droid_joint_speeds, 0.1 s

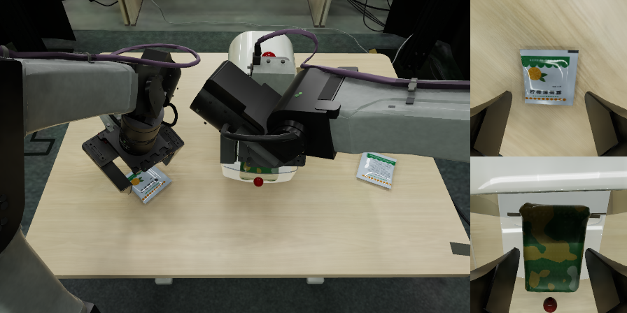R joints 61 117 96 -43 40 54, 301 59 119, 72 -1 -69, -3 -100 -1, 75. L joints -14 98 59 -43 -22 -60, 304 271 40, 23 34 -91, 74 -67 -6, 87. Camera -42 107 567, 59 -1 -81, -1 -100 1

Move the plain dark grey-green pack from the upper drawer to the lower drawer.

[0.01, 0.01, 0.02, -0.03, 0.02, 0.01, 0.13, -0.01, 0.09, -0.17, 0.32, 0.04, 0.04, 0.00]
